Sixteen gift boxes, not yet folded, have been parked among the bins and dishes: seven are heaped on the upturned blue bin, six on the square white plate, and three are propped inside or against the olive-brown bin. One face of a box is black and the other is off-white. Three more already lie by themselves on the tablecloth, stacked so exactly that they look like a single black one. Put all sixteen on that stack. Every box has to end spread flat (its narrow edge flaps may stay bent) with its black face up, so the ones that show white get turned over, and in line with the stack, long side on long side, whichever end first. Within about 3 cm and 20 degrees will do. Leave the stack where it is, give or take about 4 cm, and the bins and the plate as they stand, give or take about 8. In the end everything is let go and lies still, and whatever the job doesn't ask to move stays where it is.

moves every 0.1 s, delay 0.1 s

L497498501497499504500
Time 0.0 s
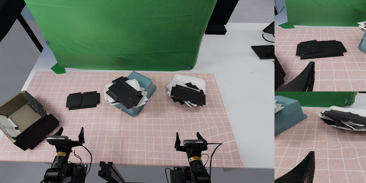C556 R567698317501529596600496500100 L422694324498525597600501502100

L493496501494498507500
L484491503486496516500
L476485505479495523500
L466482508471496528500
L459482509465497530500
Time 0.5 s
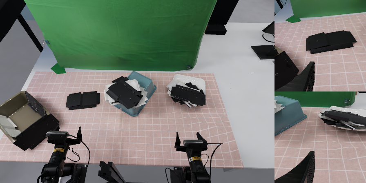C556 R567698317501529596600496500100 L415692325486544589597523504100

L456487508464500526500
L467492506473502517500
L466493507471505514500
L459495508467507511500
L448496506461509511500
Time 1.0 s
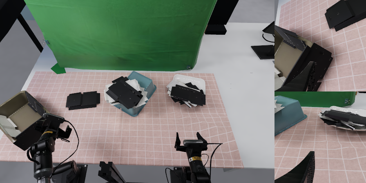C556 R567698317501529596600496500100 L399688328470573562586548485100

L440502501460512506500
L437507497460514502500
L441511492465514496500
L446513489469514493500
L460511488477511493500
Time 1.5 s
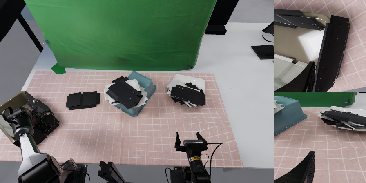C556 R567698317501529596600496500100 L374692327476595521579532447100

L471508489485508494500
L485504493492505496500
L493501496496502498500
L497500498
L498499499
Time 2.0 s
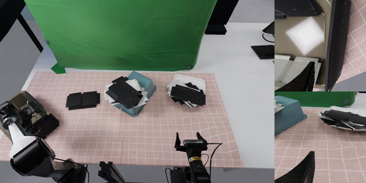C556 R567698317501529596600496500100 L368694325481598511576521439100

L497499499
L497499499
L498499499
hold
hold
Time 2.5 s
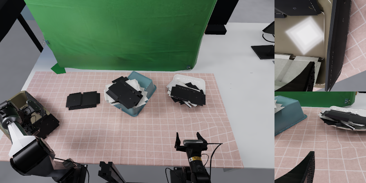C556 R567698317501529596600496500100 L367694325482598510576521439100

hold
hold
L497508502
L493516504500501499500
L490526505
L489533506500501498500
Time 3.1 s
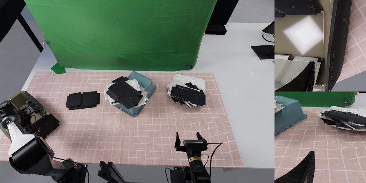C556 R567698317501529596600496500100 L365697325483598509576519438100

L491534507
L494533506
L496528506502500500492
L497524506502500501492
L497515505502500501472
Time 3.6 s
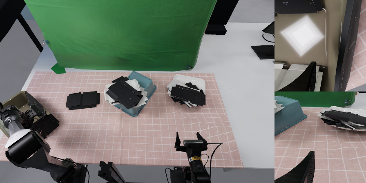C556 R567698317501529596600496500100 L362709326484598508576517437092

L498508505502500500475
L499504504501500500465
L499502504501500500476
L501497502502499500473
L504493501502500500484
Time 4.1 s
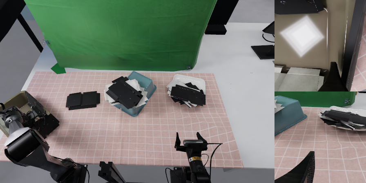C556 R567698317501529596600496500100 L362711326484598507576517437037

L506491499502500500478
L508488497502500501485
L510487496502499501484
L511488495501499500490
L510492496501500499491
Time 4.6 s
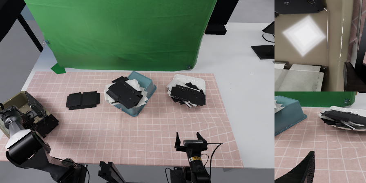C556 R567698317501529596600496500100 L363707326483598509576519438003

L508495497
L507489498502500501500
L507482499503500502500
L508469498506500505500
L509459498508500508499
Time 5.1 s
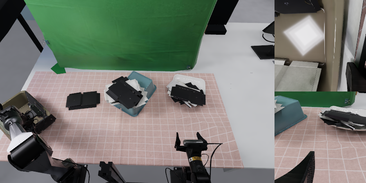C556 R567698317501529596600496500100 L365702324481598511575521438002

L509452498510500509499
L509450499510500510499
L508456499509500509499
L507462500508500508499
L503474502507500506499
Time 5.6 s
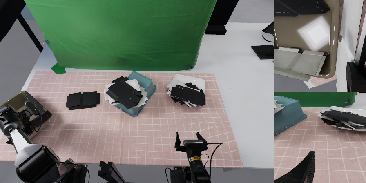C556 R567698317501529596600496500100 L367685322471593520572535441002

L502485503505500503499
L502493502
L502496502
L503496503
L503496503
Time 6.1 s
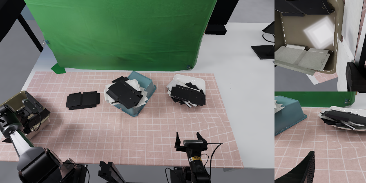C556 R567698317501529596600496500100 L367682322468592522571539441002

L502497503
L502497502
L501498502
hold
hold
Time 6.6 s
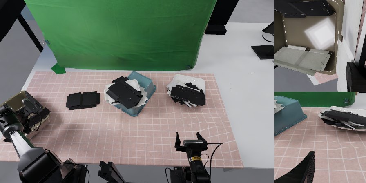C556 R567698317501529596600496500100 L368682323468592524571540442002

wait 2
L502496502503498502499
L503493505507496503499
L507483512517490505499
L510477517525486507499
L515469523534483505499
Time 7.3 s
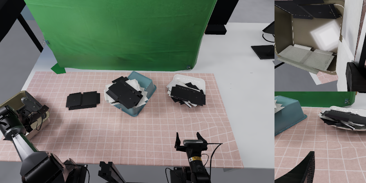C556 R567698317501529596600496500100 L370676326461585534573551455002

L516464526540482503499
L518461528544482498499
L518459529546484495499
L519464531547486488499
L521469532547488482499
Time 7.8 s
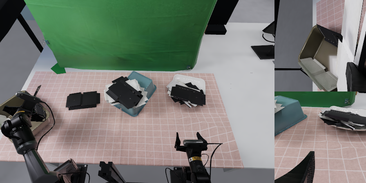C556 R567698317501529596600496500100 L378660337450556566579561507002

L523485534546490473499
L525497535545492466499
L526509536542493459499
L528514537540495454499
L528518537536497451499
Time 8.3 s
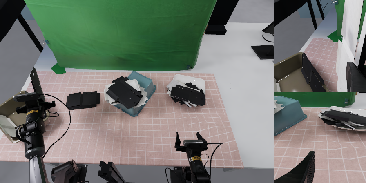C556 R567698317501529596600496500100 L390658352462532587592503540002

L527520537534498449499
L524530535526498450499
L524536533521499451499
L523546529513500457499
L521555525508500461499
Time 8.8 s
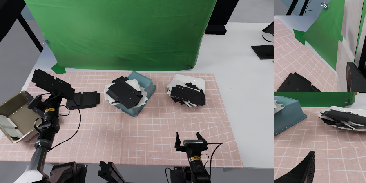C556 R567698317501529596600496500100 L401670366476524594564431534002

L520559523504499465499
L520561522502499467499
L520562521500498468499
L519562520500496468499
L518558519500496471499
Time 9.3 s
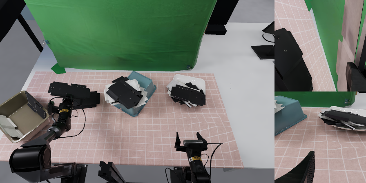C556 R567698317501529596600496500100 L408695375486534593522409536002

L517553517501496474499
L512539512501496481499
L509526510502497486499
L505511507503499493499
L503503504503500497499
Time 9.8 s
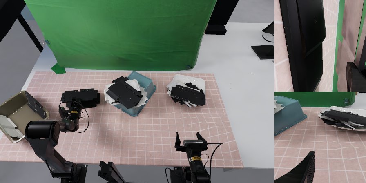C556 R567698317501529596600496500100 L412712380490539591495408539002

L503499502
L503499501
L503500501
L503500501
L503501501
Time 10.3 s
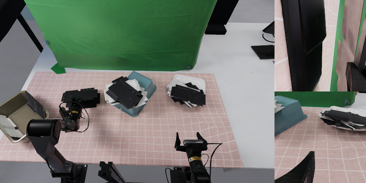C556 R567698317501529596600496500100 L412712380490538592494407537002

L502501500
hold
hold
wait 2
L500504500
L501506500499500500499
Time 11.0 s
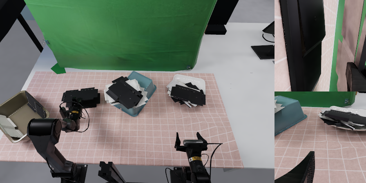C556 R567698317501529596600496500100 L412712380490537592494407537002

L501512500498500499499
L502516501
L501515501498500499499
L501511501
L501506501498501500529
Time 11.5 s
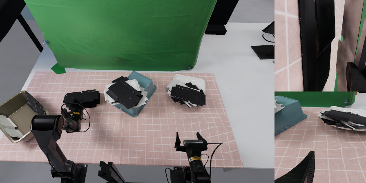C556 R567698317501529596600496500100 L413718380490540591493408540002

L501503502497501500529
L501507500489501498519
L500512497480500497500
L502508485479500498500
L502502474482500498500
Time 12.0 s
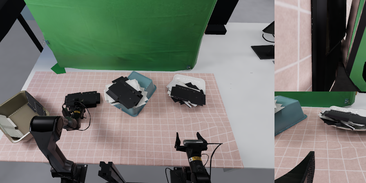C556 R567698317501529596600496500100 L414721379493554584492416553029

L502495470489500499500
L501493469494499500500
L495492476497499502500
L489491483497500504500
L476482484496500508500
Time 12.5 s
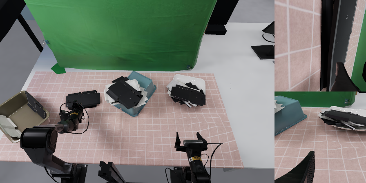C556 R567698317501529596600496500100 L414717371492559580493420559029

L465474482495499512500
L456467478494499516500
L451462478494500519500
L447459478492499519500
L446460477490499520500
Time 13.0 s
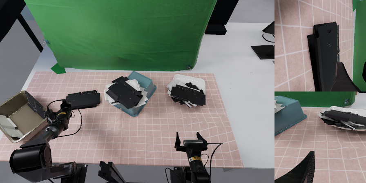C556 R567698317501529596600496500100 L396703364478560577507422563029

L445465475485501520519
L443470474481502519519
L441476472477503517529
L440479471474504514521
L440482471473506510529
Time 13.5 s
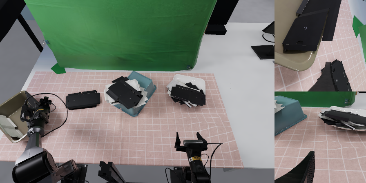C556 R567698317501529596600496500100 L373692356463567565525440576063

L440485470472507508520
L441492469470510505520
L441497469470512502511
L441506469469515498507
L441512468469517494500
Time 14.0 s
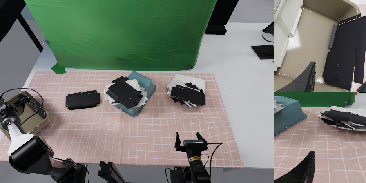C556 R567698317501529596600496500100 L347687347461582542539474588098

L446515469472517493500
L451515470476517492500
L465511476483514493500
L476508481488511494500
L490503487493506496500
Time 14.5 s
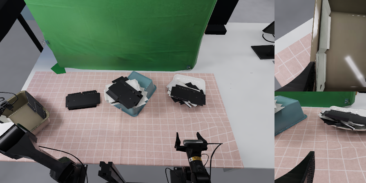C556 R567698317501529596600496500100 L324693338475595519558499581099

L498500491496503497500
L502499494498501498500
L502498494
L502499494
L502499494
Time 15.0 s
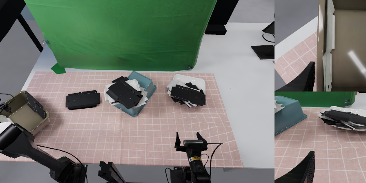C556 R567698317501529596600496500100 L323693337477596518560500580099

L501498496
L501498498
hold
hold
hold
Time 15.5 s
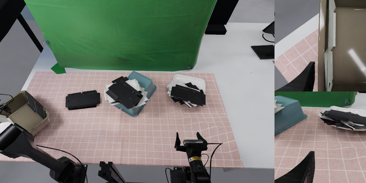C556 R567698317501529596600496500100 L323693336478596517560500580099

hold
L495506501
L490512503499500501500
L486520506
L484526508
L485528509
L487528510
L491525508501501502490
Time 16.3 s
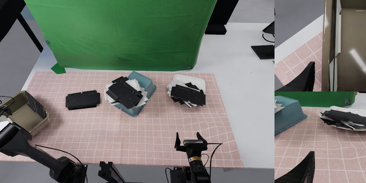C556 R567698317501529596600496500100 L318702337478596516560501580099

L494522506500501501490
L496515504500501501471
L497509502500500501475
L498506501500500501466
L499504502501500500477
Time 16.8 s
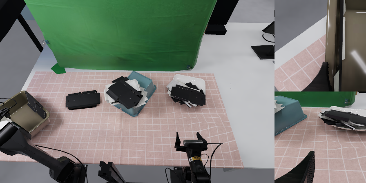C556 R567698317501529596600496500100 L316707338477596516560502580054

L501503504501500500475
L503501506500500500485
L504499507500500500479
L506497509501500500485
L507496511501500500484
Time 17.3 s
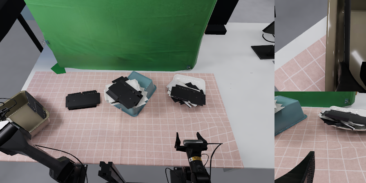C556 R567698317501529596600496500100 L316707338477596515561502580015

L508494511501500500491
L507493509501500500492
L505491507
L504486506
L504481506502499502500
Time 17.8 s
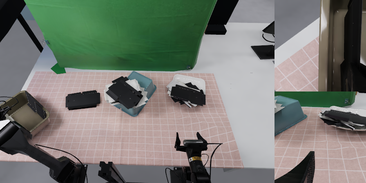C556 R567698317501529596600496500100 L318706340477596515561502579001

L506468507503499505500
L508458508504499507500
L509452509505499508500
L509450509506499508500
L508457508506499507500
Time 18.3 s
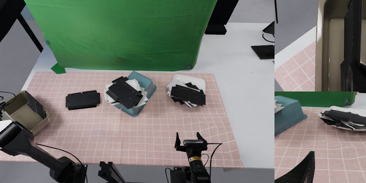C556 R567698317501529596600496500100 L320693341471594519560503580001

L508464507505499506500
L506477505503499503500
L504488504
L503494504
L503496504
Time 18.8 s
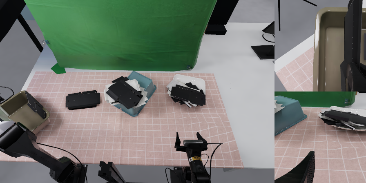C556 R567698317501529596600496500100 L321683342465591522560503580001

L502496504
L502497504
L502497503
L501498502
L501498501
